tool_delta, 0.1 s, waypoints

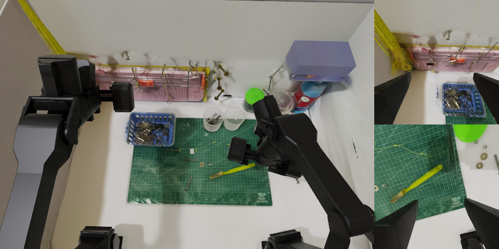R 201 676 194, 0 100 -1, 96 -1 -28, 60. L -209 500 334, 0 64 77, 100 0 -1, 86. Camera 790, 0 90 43, 100 0 0

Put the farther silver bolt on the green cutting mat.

done
